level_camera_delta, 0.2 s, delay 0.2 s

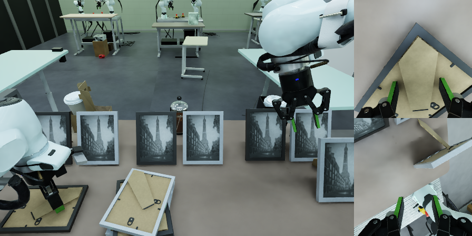R 367 333 476, 34 89 -30, 87 -42 -25, 52. L -368 548 383, 0 100 0, 68 -1 -74, 72. Camera 565, 0 54 84, 100 0 0

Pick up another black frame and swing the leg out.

R464485487491454530501 L500499499500500500445
